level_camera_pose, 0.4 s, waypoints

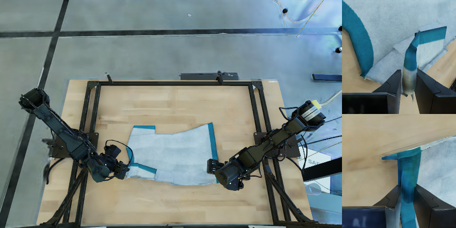R 238 978 154, -21 98 -3, -97 -20 14, 11. L -192 960 162, 65 75 -7, 68 -62 -38, 12. Camera 1049, 1 91 41, 100 -1 0
R559744288479598497403480514011 L452740291565575493568438462012

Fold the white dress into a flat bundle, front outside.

R559745290480598498403480514000 L452741290565575492568437463000
